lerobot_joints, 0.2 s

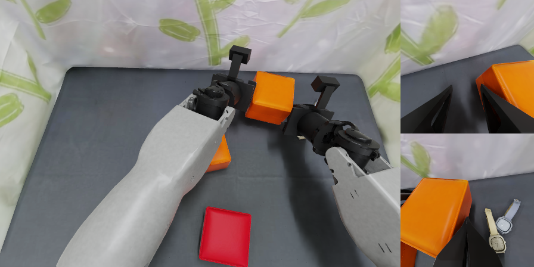R joints -3 -25 14 91 -46 -33 -16, 649 -263 78, 78 11 -61, -2 -98 -21, 0. L joints 27 0 -38 -62 27 32 -5, 724 -142 80, 66 -45 -60, -47 -87 14, 54. Torso joints -240. Base. Camera 389 -19 552, 38 -2 -92, -4 -100 1
{"right_j1.pos": -3.4, "right_j2.pos": -24.7, "right_j3.pos": 13.8, "right_j4.pos": 91.1, "right_j5.pos": -46.3, "right_j6.pos": -33.1, "right_j7.pos": -16.1, "right_grip.pos": 0, "left_j1.pos": 27.4, "left_j2.pos": -0.1, "left_j3.pos": -37.7, "left_j4.pos": -62.5, "left_j5.pos": 27.0, "left_j6.pos": 31.5, "left_j7.pos": -4.5, "left_grip.pos": 60, "t1.pos": -240.3, "forward.pos": 0.0, "left.pos": 0.0, "turn_left.pos": 0.0}

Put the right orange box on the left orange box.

{"right_j1.pos": -3.1, "right_j2.pos": -26.1, "right_j3.pos": 13.8, "right_j4.pos": 94.5, "right_j5.pos": -46.8, "right_j6.pos": -35.7, "right_j7.pos": -15.3, "right_grip.pos": 0, "left_j1.pos": 25.1, "left_j2.pos": 1.5, "left_j3.pos": -37.4, "left_j4.pos": -69.7, "left_j5.pos": 30.2, "left_j6.pos": 34.3, "left_j7.pos": -10.4, "left_grip.pos": 62, "t1.pos": -240.3, "forward.pos": 0.0, "left.pos": 0.0, "turn_left.pos": 0.0}
